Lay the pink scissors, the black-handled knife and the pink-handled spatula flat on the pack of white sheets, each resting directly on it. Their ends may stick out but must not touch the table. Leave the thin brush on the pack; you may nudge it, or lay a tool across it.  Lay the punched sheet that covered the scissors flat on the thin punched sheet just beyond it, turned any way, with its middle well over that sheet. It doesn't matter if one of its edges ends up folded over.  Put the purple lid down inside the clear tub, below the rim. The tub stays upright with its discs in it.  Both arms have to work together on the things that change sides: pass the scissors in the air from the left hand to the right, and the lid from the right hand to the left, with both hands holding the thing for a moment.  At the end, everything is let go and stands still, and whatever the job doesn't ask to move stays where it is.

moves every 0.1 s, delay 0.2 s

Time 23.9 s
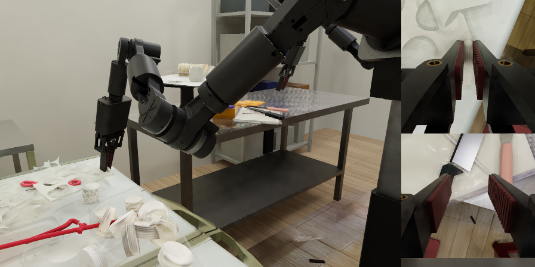C517 R594565642472594520558500582041e678526595 L425599471475596515550500587009e481540392

L500500500500500500495
L500494499500500500506
L499488499
L497474496
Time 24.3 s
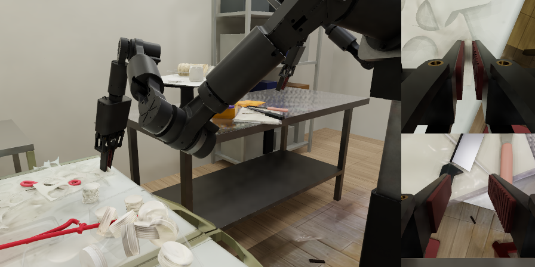C517 R594565642472594520558500582041e678526595 L425599471475596515550500587008e481540392

L495461495
L490452491499500502500
L487448487497500502500
L483446482496500503500
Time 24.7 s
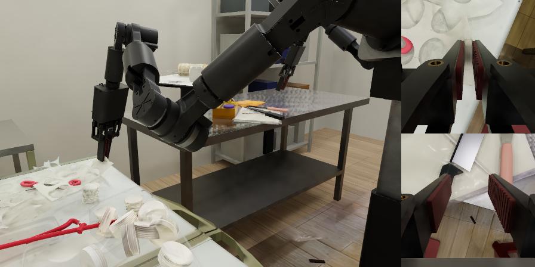C517 R594565642472594520558500582041e678526595 L423588469475596514550500587008e477536393

L480444479496500504500
L477446476495500504500
L476449475495500504500
L474452474494500504500
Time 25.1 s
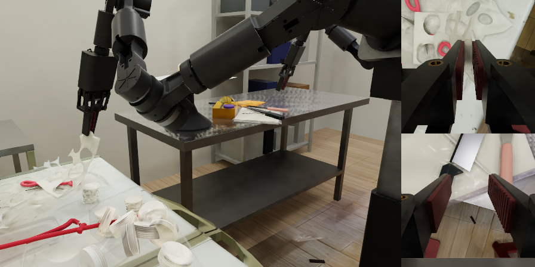C517 R594565642472594520558500582041e678526595 L417565461471595508550508586008e470525396

L471455473494500504500
L463465476495500504500
L457475478495500503500
L449487480496501503500
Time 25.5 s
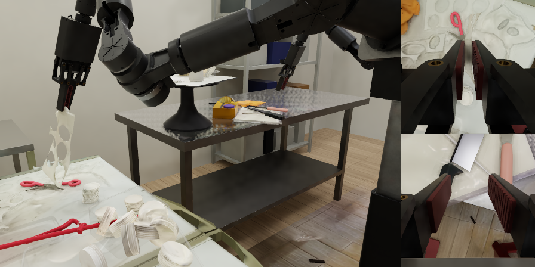C517 R594565642472594520558500582041e678526595 L405547450466594500550518584008e463512397

L443498482497502503500
L441502483497502502500
L440503484497501502500
L447503486498500502500
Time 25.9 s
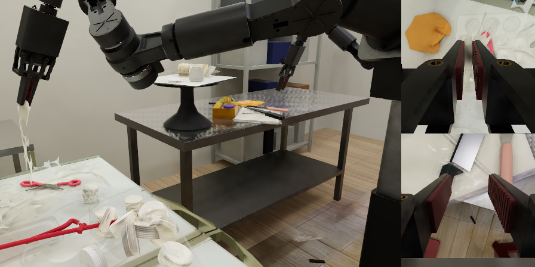C517 R594565642472594520558500582041e678526595 L383543442462593495553526581008e461502397

L455502488498501502500
L469501493
L482500497
L493500498
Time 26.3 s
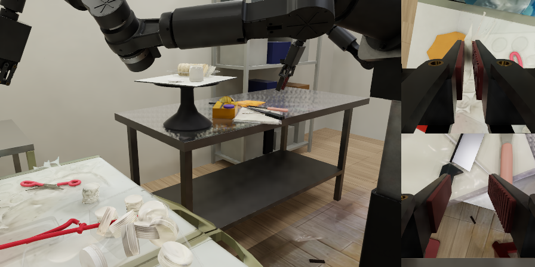C517 R594565642472594520558500582041e678526595 L363544436460591492554530578008e460495403

L498500500
hold
hold
hold
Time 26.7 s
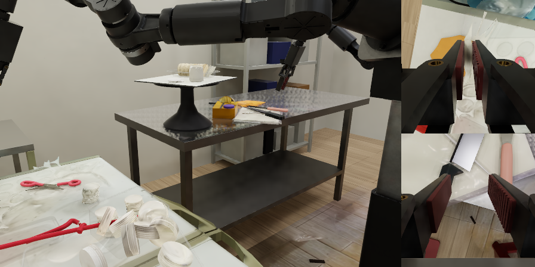C517 R594565642472594520558500582041e678526595 L359544436460591493554530579008e460492406

hold
hold
L502506501
L503512501
L510521507
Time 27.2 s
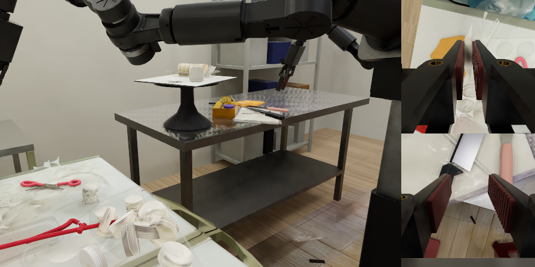C517 R594565642472594520558500582041e678526595 L359545436460591492554530579008e460493406

L516527513499501500500
L524523523498501501500
L530516531497500501500
L532517533496501502500
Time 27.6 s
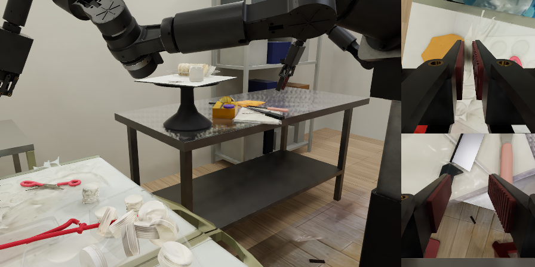C517 R594565642472594520558500582041e678526595 L364552440459591492553531579008e460499404

L531518534496501503500
L529523533494502504500
L528528531492501505500
L525533528489501506500
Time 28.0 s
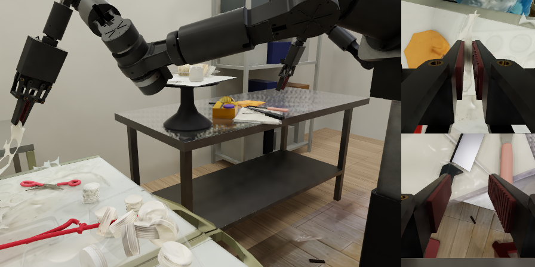C517 R594565642472594520558500582041e678526595 L376559454455589488552537577008e463507408

L521536525487501507500
L517541521485501509500
L512542518484501511500
L509538513485501510500
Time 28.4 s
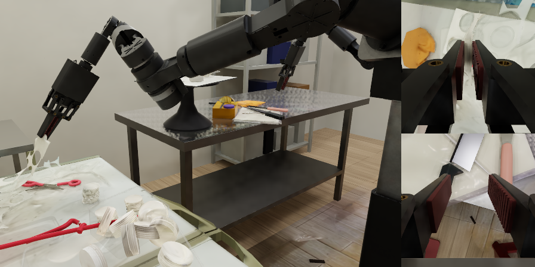C517 R594565642472594520558500582041e678526595 L385573464446580473547555569008e470516420

L507533510487501508500
L505525506491500506500
L503517503494500504500
L502508501497500502524
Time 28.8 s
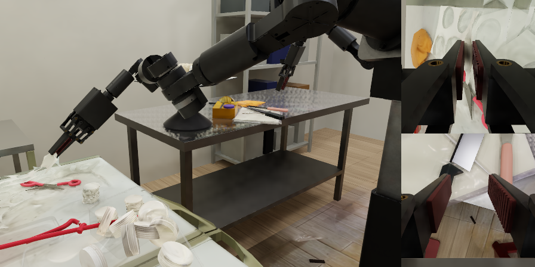C517 R594565642472594520558500582041e678526595 L388587468436565459539573556008e480523434

L500502500499500500524
L500500500500500500518
hold
hold
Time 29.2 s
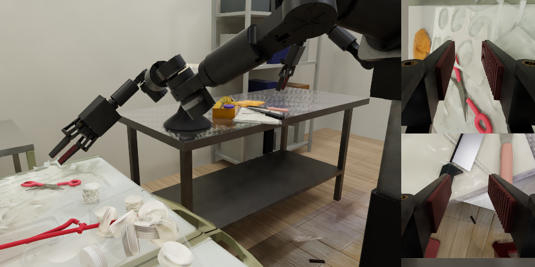C517 R594565642472594520558500582041e678526595 L388590469434562457537576553030e484524439

hold
hold
hold
hold
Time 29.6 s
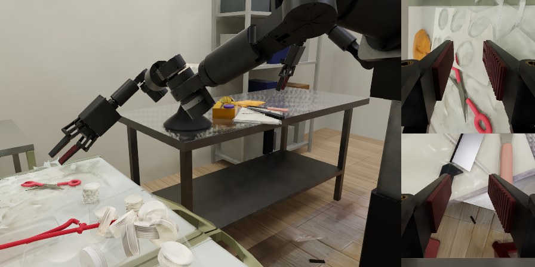C517 R594565642472594520558500582041e678526595 L389590469434562457537576553031e484524439

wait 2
L505496503501499500500
L510492504502498499500
L513494497509492498500
L514497489515486496500
L515499484519483495507
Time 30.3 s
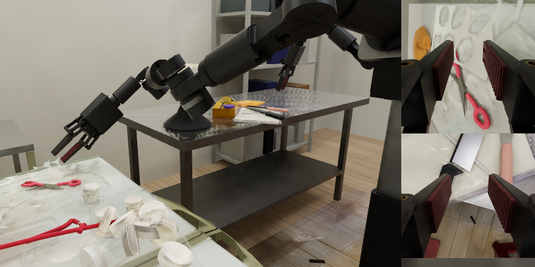C517 R594565642472594520558500582041e678526595 L391589470436564457535574557031e483524437

L516500480523480494507
L517499479524479494509
L516499478523478494506
L516500478523479493508
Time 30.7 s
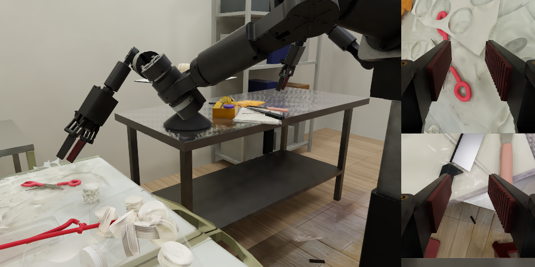C517 R594565642472594520558500582041e678526595 L399589463453580463520550584037e476524426

L516500478523479494505
L515500479521481495507
L514499482520483495505
L509501485513488496505
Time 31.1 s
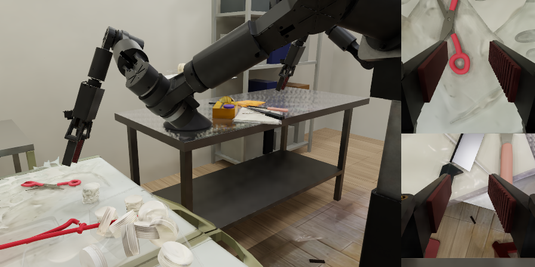C517 R594565642472594520558500582041e678526595 L406589455469593481492517598044e472527408

L505501490508493497500
L503501496504496499500
hold
hold
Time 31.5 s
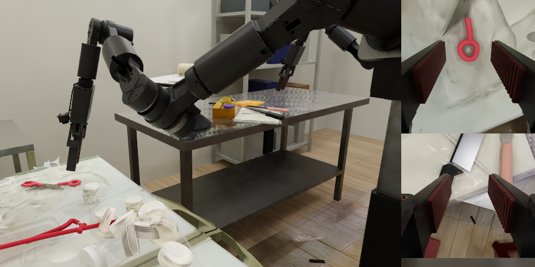C517 R594565642472594520558500582041e678526595 L409589450476597494477500597048e473531397

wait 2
L500506500500503497500
L499511500501506495500
L499517500501507494500
L499522500501508493500
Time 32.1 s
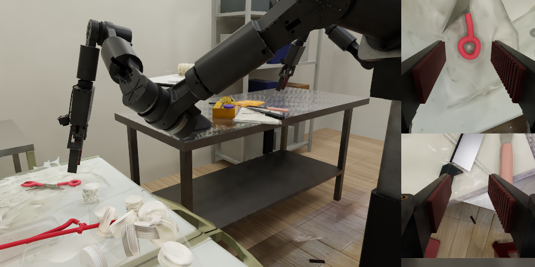C517 R594565642472594520558500582041e678526595 L410591450478597495480500598048e474531396

L500519500501505495500
L500514500
L500511500
L500510500
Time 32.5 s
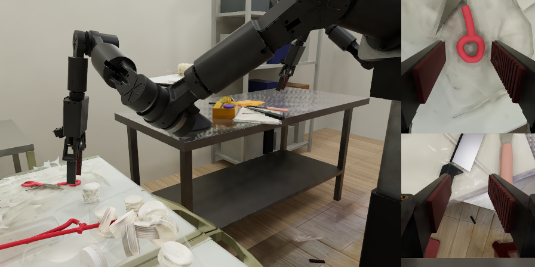C517 R594565642472594520558500582041e678526595 L409598450485599498488500599048e473531396

L500506500500500500460
L500503500500500500460
L500501500500500500462
L500500500500500500468
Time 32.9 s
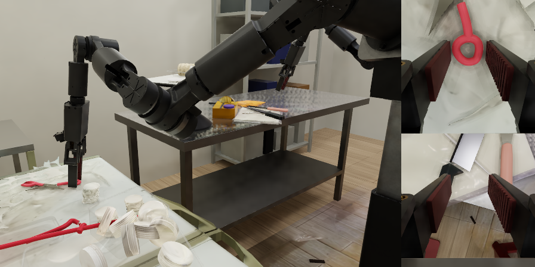C517 R594565642472594520558500582041e678526595 L409601450485599499488500599035e474532395

L500500500500500500468
L500500500500500500468
L505498499
L509495498
L518495495
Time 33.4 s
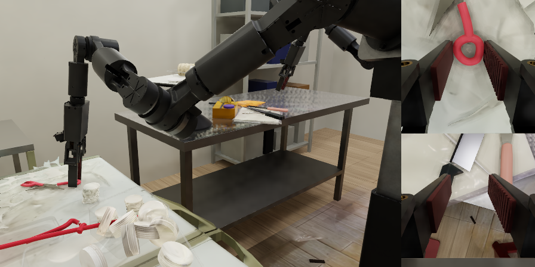C517 R594565642472594520558500582041e678526595 L409601450485599499488500599033e474532395

L525496494
L525493494
L522488495
L517472498500501500490
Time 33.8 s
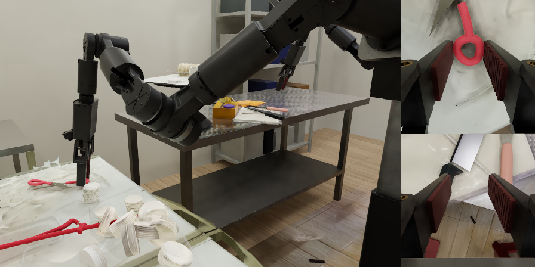C517 R594565642472594520558500582041e678526595 L417599448485599498488500599033e476534391

L512458500500502500490
L519461511501509500490
L529471520501516501490
L541484529502523501490
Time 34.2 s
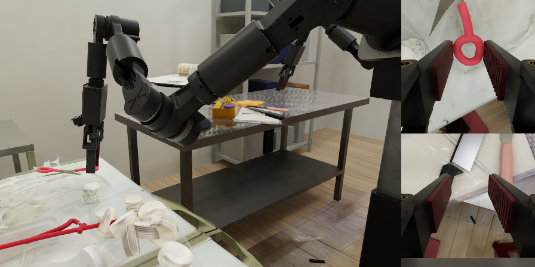C517 R594565642472594520558500582041e678526595 L425587448486599499491500600033e476534391

L548492535502528501490
L552496536501529501490
L553497537502530501490
R498499494500498500500 L554496538502530501490
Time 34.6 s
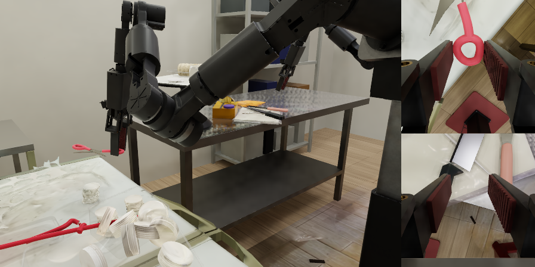C517 R594565642472594520558500582041e678526595 L442580460485599506526498596033e476535394

R496499487500495499500 L554497538501530500490
R490498473500490499500 L553497538502530500490
R486497461500486498500 L553496538502530501490
R481497449500482497500 L554496538502530501490
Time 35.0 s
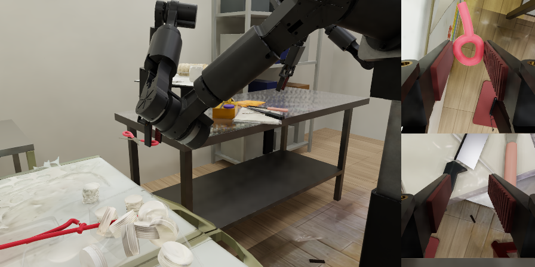C517 R593565638472594519554499584041e677526595 L464579476489599513566497575033e479537402

R478496442500480497500 L554497538502530501490
R477496439501479497500 L553496538502530501490
R478495439501478498500 L554496538502529501490
R478495439500478498500 L554496538502529500490
